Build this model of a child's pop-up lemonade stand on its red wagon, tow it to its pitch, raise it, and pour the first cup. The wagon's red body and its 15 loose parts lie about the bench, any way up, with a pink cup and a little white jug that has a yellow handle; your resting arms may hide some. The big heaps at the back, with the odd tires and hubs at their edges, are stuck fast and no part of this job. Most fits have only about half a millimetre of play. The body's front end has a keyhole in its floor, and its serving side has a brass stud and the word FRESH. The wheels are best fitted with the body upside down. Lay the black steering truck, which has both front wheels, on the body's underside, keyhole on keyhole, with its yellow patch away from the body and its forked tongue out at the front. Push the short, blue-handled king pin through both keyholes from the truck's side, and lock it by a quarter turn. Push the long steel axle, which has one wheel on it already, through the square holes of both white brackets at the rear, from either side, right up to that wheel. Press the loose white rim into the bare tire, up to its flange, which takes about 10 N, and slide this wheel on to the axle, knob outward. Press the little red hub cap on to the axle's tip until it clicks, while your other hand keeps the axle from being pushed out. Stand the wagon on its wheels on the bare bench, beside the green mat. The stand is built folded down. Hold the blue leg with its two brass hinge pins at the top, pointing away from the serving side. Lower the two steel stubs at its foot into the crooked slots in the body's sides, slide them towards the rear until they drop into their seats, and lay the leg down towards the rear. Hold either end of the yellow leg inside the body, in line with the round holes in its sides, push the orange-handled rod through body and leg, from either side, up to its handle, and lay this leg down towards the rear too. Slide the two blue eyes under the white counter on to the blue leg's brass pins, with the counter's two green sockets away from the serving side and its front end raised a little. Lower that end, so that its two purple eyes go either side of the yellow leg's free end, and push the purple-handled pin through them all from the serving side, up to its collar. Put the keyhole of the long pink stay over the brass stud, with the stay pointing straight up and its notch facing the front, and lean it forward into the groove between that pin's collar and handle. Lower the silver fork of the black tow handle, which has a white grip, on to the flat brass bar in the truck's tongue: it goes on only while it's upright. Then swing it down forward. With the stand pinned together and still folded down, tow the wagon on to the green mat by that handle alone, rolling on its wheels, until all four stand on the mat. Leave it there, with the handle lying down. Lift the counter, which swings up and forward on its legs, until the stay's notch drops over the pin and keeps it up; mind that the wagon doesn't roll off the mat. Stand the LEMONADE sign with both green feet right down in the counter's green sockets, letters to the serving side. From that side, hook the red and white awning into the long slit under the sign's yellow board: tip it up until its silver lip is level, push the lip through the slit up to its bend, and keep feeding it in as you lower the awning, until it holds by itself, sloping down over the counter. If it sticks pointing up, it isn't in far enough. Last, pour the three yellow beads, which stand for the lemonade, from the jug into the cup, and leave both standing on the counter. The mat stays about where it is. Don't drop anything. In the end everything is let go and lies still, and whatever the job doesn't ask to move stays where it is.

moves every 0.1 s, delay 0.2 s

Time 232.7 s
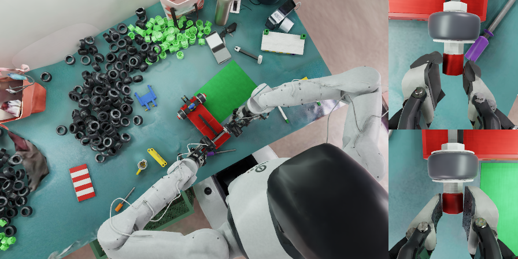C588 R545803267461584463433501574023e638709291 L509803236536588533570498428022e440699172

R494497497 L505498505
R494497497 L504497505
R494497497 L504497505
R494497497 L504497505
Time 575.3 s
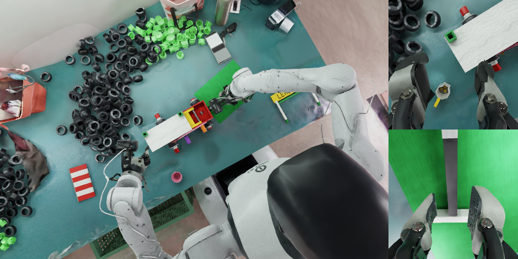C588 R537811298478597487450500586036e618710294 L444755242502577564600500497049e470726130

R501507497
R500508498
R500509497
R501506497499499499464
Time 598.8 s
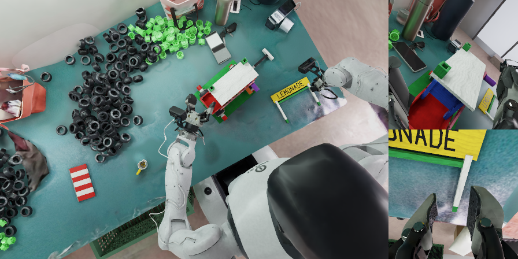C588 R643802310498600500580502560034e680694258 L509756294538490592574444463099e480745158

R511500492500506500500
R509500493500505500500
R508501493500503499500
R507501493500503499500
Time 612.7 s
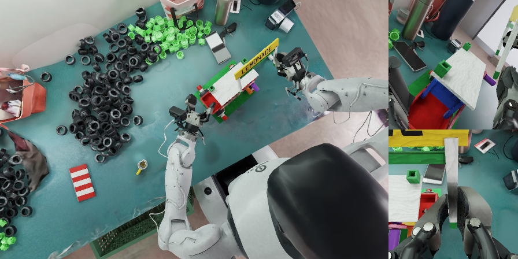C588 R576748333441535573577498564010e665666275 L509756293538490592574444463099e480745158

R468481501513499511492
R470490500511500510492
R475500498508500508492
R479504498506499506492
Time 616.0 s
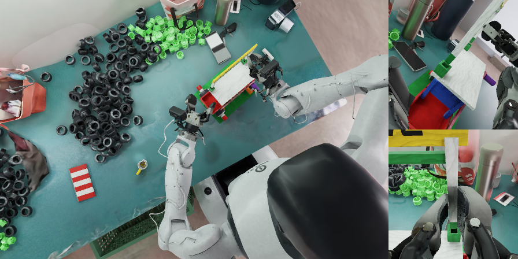C588 R553749334436497577577500564009e640687295 L509756293538490592574444463099e480745158

R500502499
R500502499
R500502499
hold
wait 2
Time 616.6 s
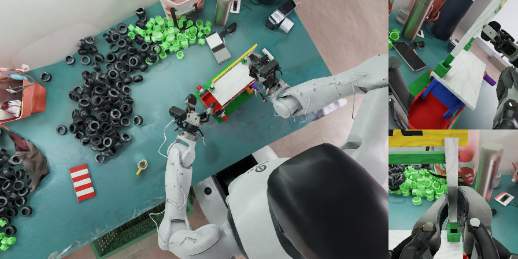C588 R553749334436497577577500564009e640687295 L509756293538490592574444463099e480745158

hold
R500501500498500499492
R500503500497500498492
R500502501
R501503501
R501504501
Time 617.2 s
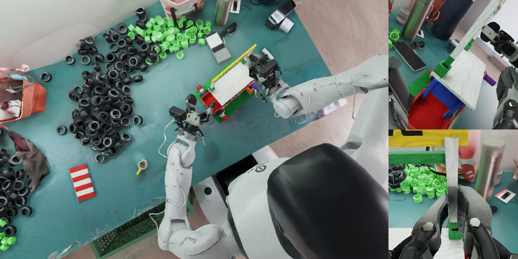C588 R552750334436500577577500564009e640687295 L509756293538490592574444463099e480745158

R500506500
R500505500
R500504500
R500506500
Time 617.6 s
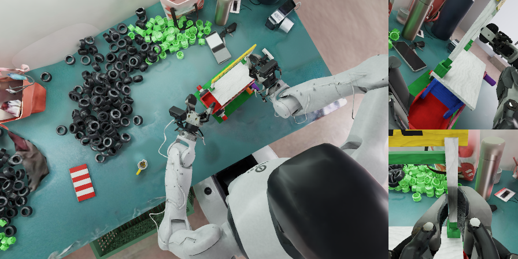C588 R553752334436500577577500564009e639687295 L509756293538490592574444463099e480745158

R500508500e491502503
R500508500e491502503
R499506499
R500505499
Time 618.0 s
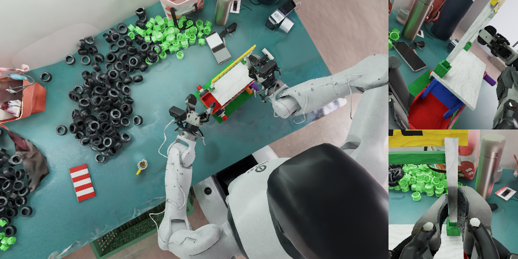C588 R552754334436500577577500564009e638688295 L509756293538490592574444463099e480745158

R500505500
R500505500
R500505500
R500505500
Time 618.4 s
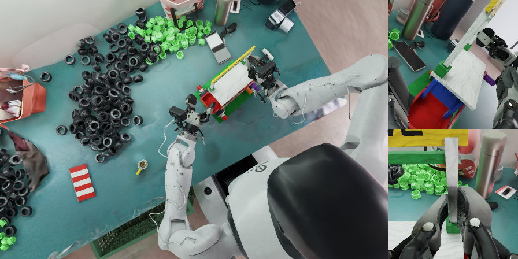C588 R553755334436500577577500564009e636689296 L509756293538490592574444463099e480745158

R500506500
R501507499
R501507499
R500500500500500500492
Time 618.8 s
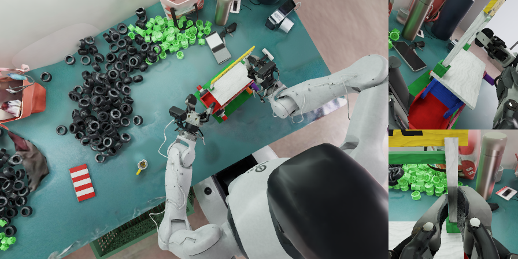C588 R552756334436498577577500564009e636690296 L509756293538490592574444463099e480745158

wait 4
R500502500
R500502500
R500502500
R500502500
R500502500500500500516
R500502500500500500516
R500501500500500500512
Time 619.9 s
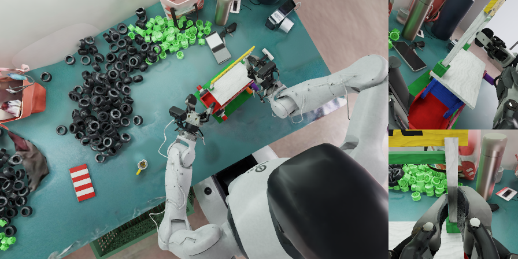C588 R552756334436498577577500564012e636691296 L509756293538490592574444463099e480745158

hold
hold
hold
hold
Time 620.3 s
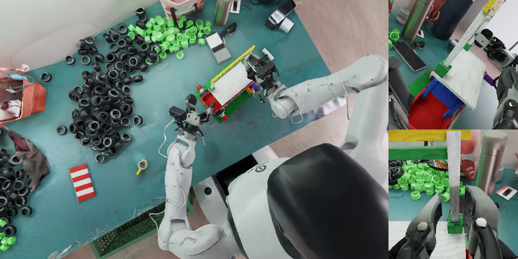C588 R552756334436498577577500564024e636691296 L509756293538490592574444463099e479745157

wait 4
R509499490 L489508493497500504460
R519498480 L478516486494500507460
R524499475 L472519483492499508460
R516499484 L483512489495500505460
R517491491 L483512489495500505460
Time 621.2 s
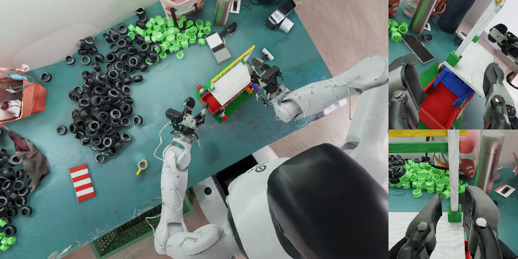C588 R558755328436498577577500564024e640690294 L502762289539500592578447467057e475742154

R522481492 L478516485493500507474
R527478492e540484481 L472518482492499508489
R518485496e532492483 L483511489495499505500
R519484497 L484512490494500505500
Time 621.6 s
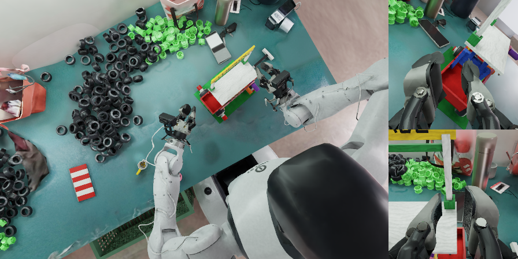C588 R566750323435498576576500565024e649686290 L494768283538512592583452472017e470738149

R523479493 L481515487492500507500
R528476493 L475517485491499509500
R517484497e528491476 L487510491495499505500
R516484497e523488477 L486509491494499505500
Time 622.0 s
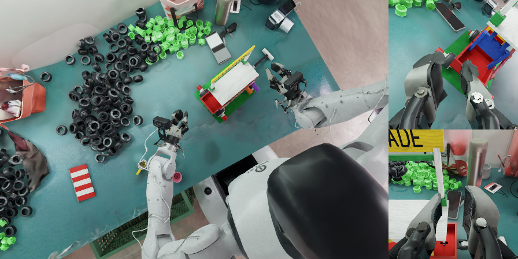C588 R575743321436499577577500564024e661680282 L486774279536525590588457477017e466733146

R524479494 L481514486492499507500
R527474493 L474516484491499508500
R515483496 L486510490494500505500
R504495499e506495492 L484508490494499505500
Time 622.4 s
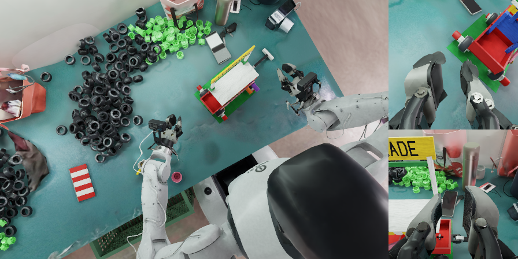C588 R583735318436498577577501564024e667672276 L478780274531537587591463483017e463729144

Re510504491 L478513485491499507500
L473515483490498508500
L474513482490498508500
L474513481490498507500
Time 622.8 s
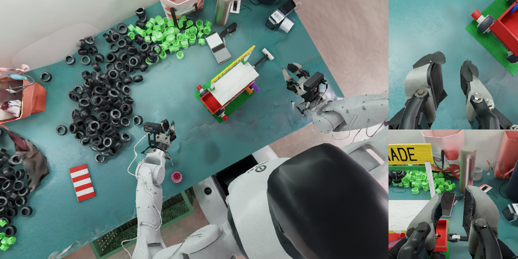C588 R584734318436498577577500564024e668668274 L470785268526550583595470489017e459724142

L474513481490498507500
Re507504493 L473513480490498507500
Re508504493 L472512480490498507500
L471511479490497508500
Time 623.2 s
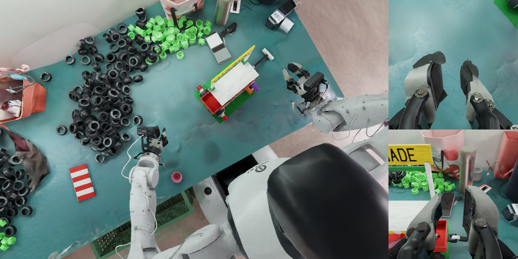C588 R584734318436499577577500564024e668668273 L459790260518564575598479495017e456719140

L471511479490497507500
L472510478490497507500e497492496
L471509478490496507500
L483505487494498504500
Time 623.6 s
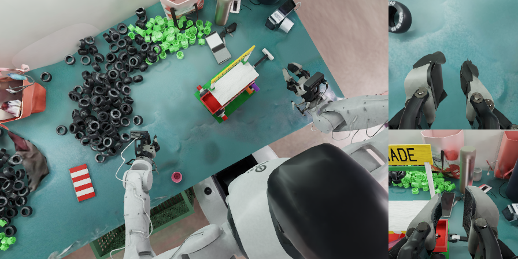C588 R584734318436498577577500564024e669669272 L447795252507576565599489501017e453714139

L482505486494498504500
Re505503495 L475507480491497506500
Re505503495 L470508477489496507500
L482504487494498504500
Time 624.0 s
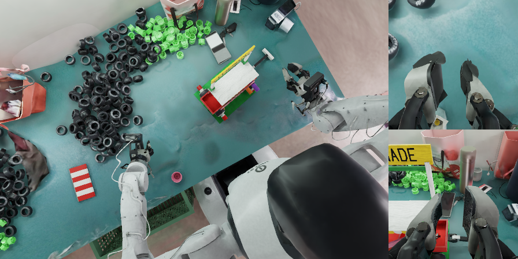C588 R584734318436499577577500564024e670669272 L438798244499583556600497506017e452712138

L482502486494498504500
L476504479491496505500
L471505476490495506500
L482503486494497504500
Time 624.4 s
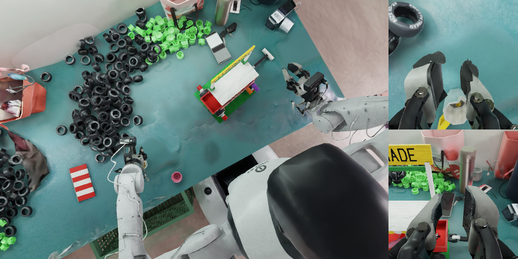C588 R584734318436498577577500564024e671669271 L429800237491589546599505511017e451709138

L482502485494497504500
L476502479492496505500
L471502475490495506500
L482501485494497504500
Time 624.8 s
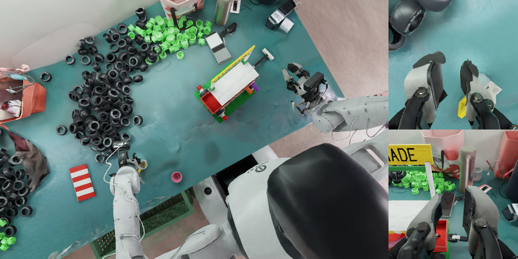C588 R584734318436498577577500564024e671670271 L420801229483592535598513515017e450707138

L482500485494497504500
L476501478491496505500
Re504502496 L472500475490495506500
Re504502496 L483499485495496504500
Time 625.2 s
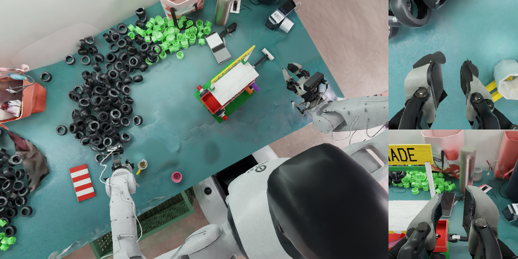C588 R584734318436498577577500564024e671670271 L411802221475594523596521518017e449705139

L483499485495496503500
L477499477492495504500
L472498474491494506500
L483498484494496504500
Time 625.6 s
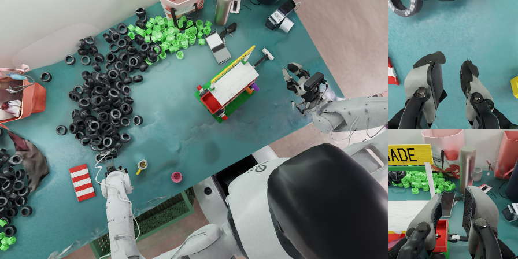C588 R584734318436498577577500564024e672670270 L403802213468594511593529522017e448705140

L484499484495497502500
L477500478494496503500
L474500475493495504500
L483499483496497503500
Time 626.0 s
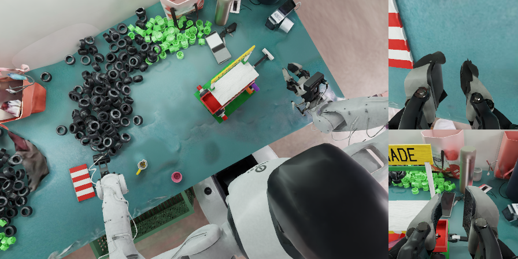C588 R584734318436498577577500564024e672670270 L396801206464593502591535524017e448705140

L487500487497497502500
L486500486496497502500
L487500487496497502500
L490500490497498501500
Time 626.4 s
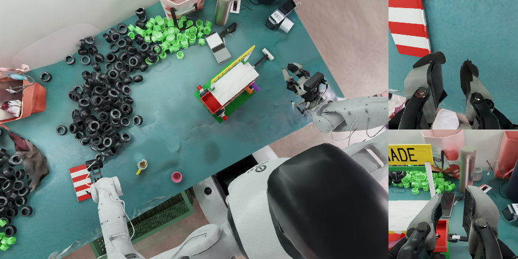C588 R584734318436498577577500564024e672670270 L387801197459591493587541526017e448705141

L492500492498498501500
L493499494
L495500495499499501500
L495500495
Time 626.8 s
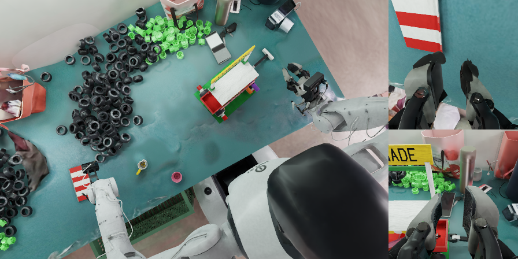C588 R584734318436498577577500564024e672670270 L384801194458590489586543527017e448705142

L495500495498499501500
L495500494
L497500497
L498500498
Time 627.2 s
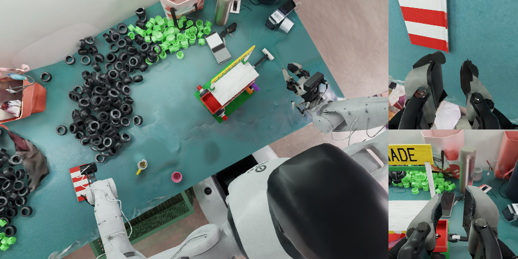C588 R584734318436498577577500564024e672670270 L382801192457589487585545527017e448706142

hold
hold
hold
hold
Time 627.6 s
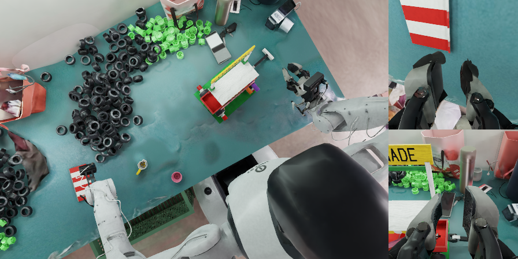C588 R584734318436498577577500564024e672670270 L381801191457589487585545527017e448707143

L493511497
L487519495499500500500
L488521494
L489516497
L494509498
L496508499
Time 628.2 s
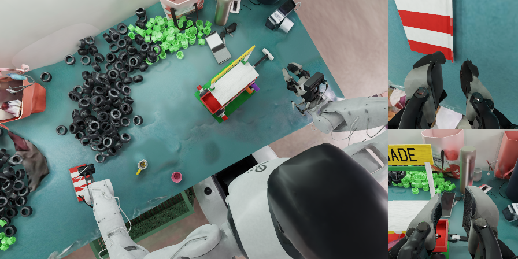C588 R584734318436498577577500564024e672670270 L376808189457589486585545526017e449711146

L496509499
L497509499
L497507500
L497507500
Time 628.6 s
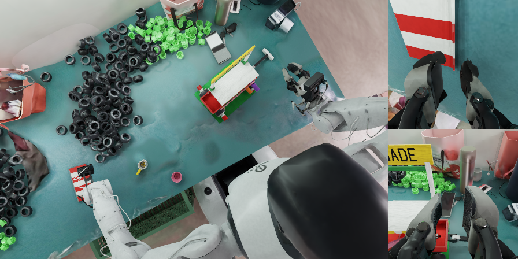C588 R584734318436498577577500564024e672670270 L374811188457589486585545526017e449714148

L497507500
L497507500
L498505500
L499503500
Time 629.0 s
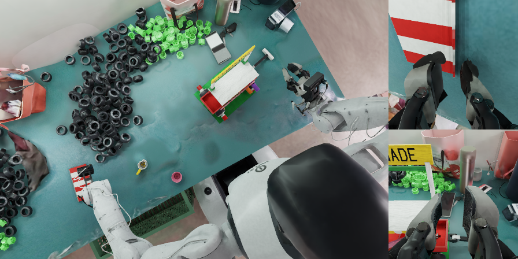C588 R584734318436498577577500564024e672670270 L373814188457589486585545526017e449716150

hold
hold
hold
hold
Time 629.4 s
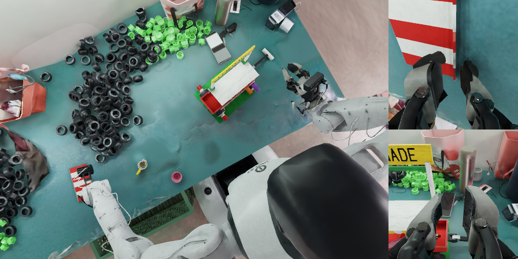C588 R584734318436498577577500564024e672670270 L373815188457589486585545527017e450717151

L500502501
L499503500
L498504500
L498504499
L499504499
L498504499
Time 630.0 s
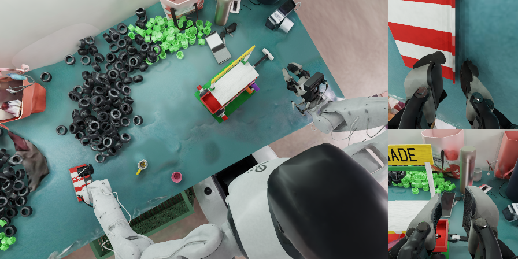C588 R584734318436498577577500564024e672670270 L372816188457589486585545526017e450717152

L499502500
hold
hold
hold
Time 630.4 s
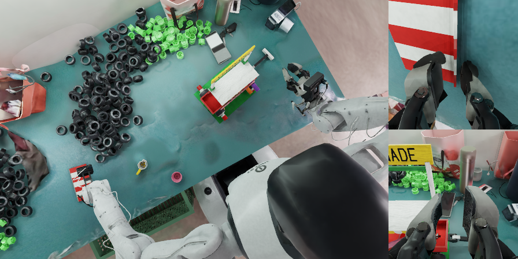C588 R584734318436498577577500564024e672670270 L371817188457589486585545527016e450718153

L500500500
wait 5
L500500500500500500484
L500500500500500500484
L500499500500500500494
hold
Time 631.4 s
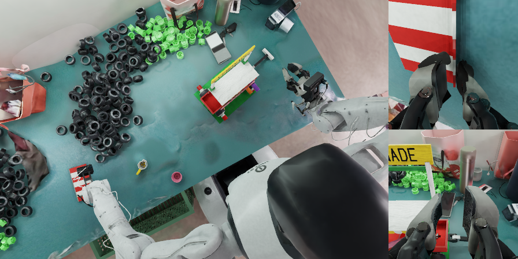C588 R584734318436498577577500564024e672670270 L371817188457589486585545526005e450718153

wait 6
R499501499499499501500e502503499
R494503496498498504500e507513495
R486506492498495508500e512528491
R478508487497493511500e515542486
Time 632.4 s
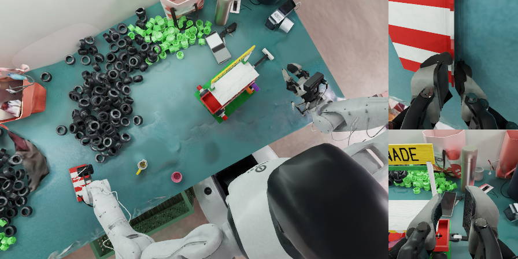C588 R583734317435498576576503565024e674674268 L372817188457589486585545526003e450718153

R470509483497491512500e514552482
R461508477498488513500e510560480
R454507472499486512500e502565480
R449504468500486511500e494566480
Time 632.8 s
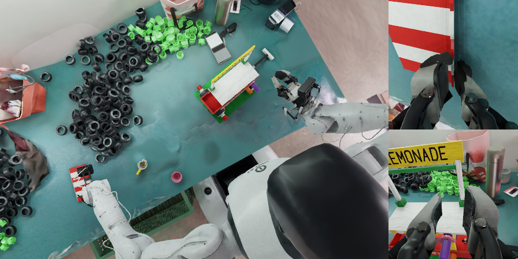C588 R570738309425489565563517576024e677693262 L372817188457589486585545526003e450718153

R448501466502486510500e487563481
R448499465503486508500e481557484
R454497470504489506500e479547487
R464496476504492504500e481534491
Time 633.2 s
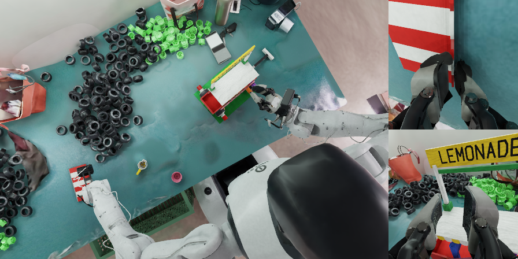C588 R548739294414477546542521588024e674717255 L372817188457589486585545526003e450718153

R478497486502495502500e488520495
R491498495e495507498
hold
hold
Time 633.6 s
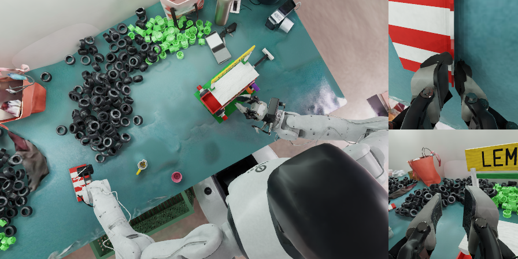C588 R538738287412473538534519592024e669728252 L372817188457589486585545526003e450717152

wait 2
R486486493503500497507 L500480503501500500498
R472472485506500494507 L500461506502500500498
R468474481506500495500 L496459516505500501498
R469488482506500495500 L499469523507499500498
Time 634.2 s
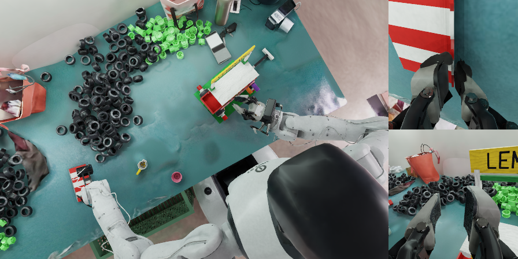C588 R534736285411476538535515592028e667730252 L372812188458590486585544527003e449715151

R468496483506500495500 L501474526508499499498
R481496490503500498500 L499483515505500500498
R482499490503499497500 L499483515505500500498
R475504487505500494500 L501479521507499499498
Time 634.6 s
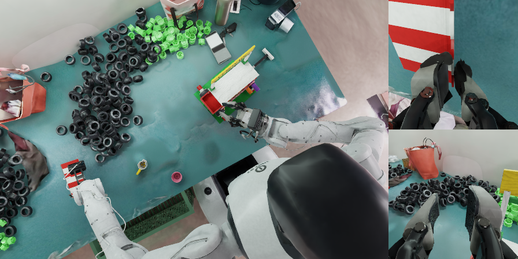C588 R521731278409480536536504593031e657738253 L371798197458591495585541533003e447709147

R470502484506500494500 L498473527508499499498
R481500489503499497500 L498483517505499499498
R491513495502499498500 L499483517505499499498
R494529497504500496500 L500478522507499499498
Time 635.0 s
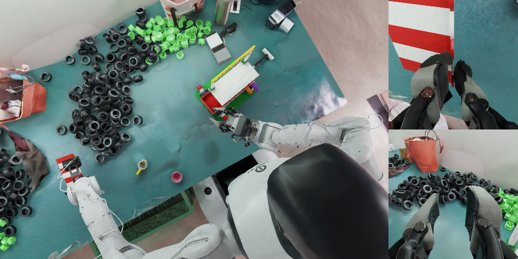C588 R512732273408484535536495593031e650743254 L372790205460592502585536537003e446706147

R494536496504500495500 L498471529509499500498
R496522497502500497500 L498482517505499500498
R497522498502499497500 L499482517505500499498
R497529498503499497500 L500478522507499498498
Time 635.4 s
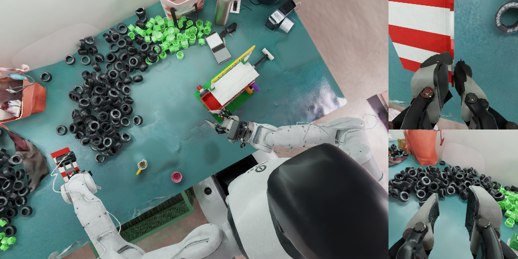C588 R509743272407488534536488593031e648745253 L372782213461592510585532542003e445705147

R497536498504500496500 L498472528509499499498
R498522498502500497500 L499482518506499499498
R498523498502500497500 L500483518505499499498
R497530497503499497500 L501478523507499498498
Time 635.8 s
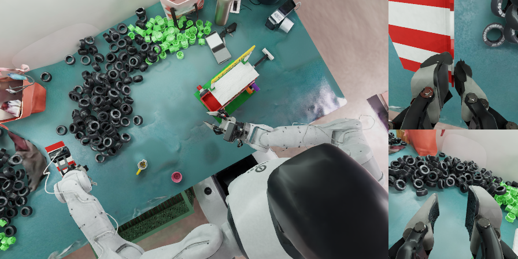C588 R508754272406490533534482592031e646746252 L371774221463591517585526546003e445705149

R497538497503499495500 L499472528509499498498
R498523498502500497500 L498482517505499499498
R497522498503500498500 L506488517506499498498
R496529498504499497500 L514488522509499497498
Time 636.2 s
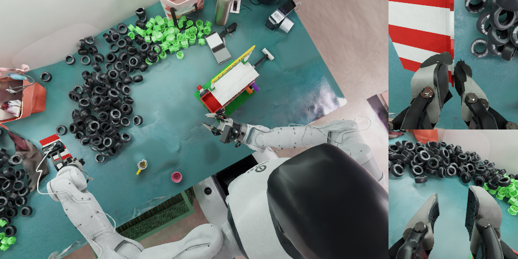C588 R507766271406494532533477592031e643748251 L372765229465590525585520549003e444705151

R497537498504499495500 L516486527511499497498
R498521499502500497500 L522492524511499496498
R499507500 L528498522511499495498
R500499500 L530501520511499495498
